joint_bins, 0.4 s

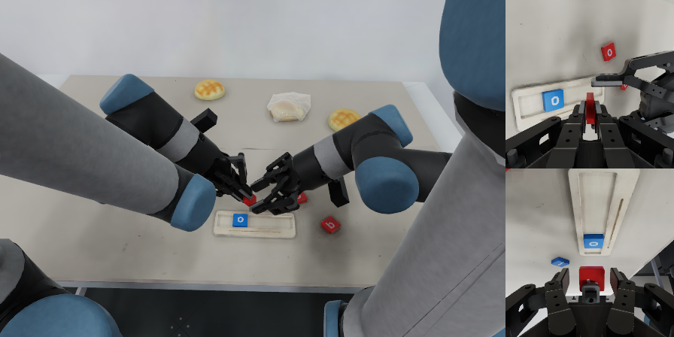R joints -187 -91 146 -137 -40 80, 331 34 82, 0 77 -64, -100 0 1, 50. L joints -208 -90 147 -169 -125 -34, 330 66 93, -1 -64 -77, 0 -77 64, 9. Camera -116 41 593, 72 1 -70, 2 -100 1

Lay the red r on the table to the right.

129 127 130 124 129 129 124 128 128 128 128 128 128 0
